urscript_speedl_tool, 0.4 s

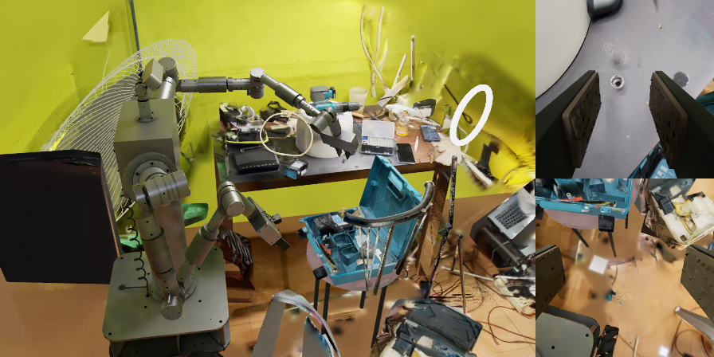R 39 1059 1203, 53 82 23, 40 0 -92, 75. L 326 1097 1786, 30 87 40, 80 0 -60, 31. Camera 1376, 0 56 83, 100 0 0

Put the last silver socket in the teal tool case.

speedl(in_tool([0.000, 0.000, 0.000, 0.00, 0.00, 0.00]), a=5) # right
rq_move(15) # right
speedl(in_tool([-0.013, -0.012, 0.047, 0.00, 0.00, 0.00]), a=5) # left
rq_move(151) # left
